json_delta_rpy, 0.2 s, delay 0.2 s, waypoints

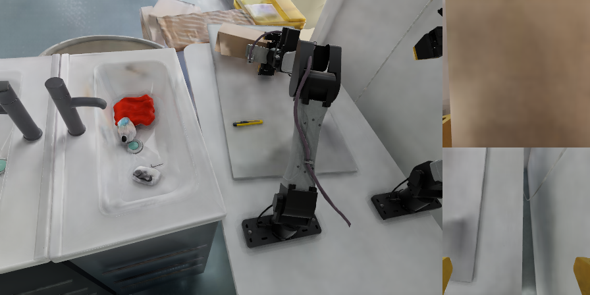R 275 -240 310, 45 1 -89, 1 -100 -1, 94. L 638 49 72, 89 4 -45, 45 -12 88, 93. Camera -171 467 663, 55 -22 -81, -22 -97 11

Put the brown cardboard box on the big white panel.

{"right": {"position": {"x": 0.1, "y": 0.1, "z": 0.2}, "rotation": {"roll": 0.0, "pitch": -0.1, "yaw": 0.0}}, "left": {"position": {"x": -49.1, "y": -6.6, "z": 4.8}, "rotation": {"roll": 1.7, "pitch": 2.2, "yaw": -0.4}, "grip": 1.00}}
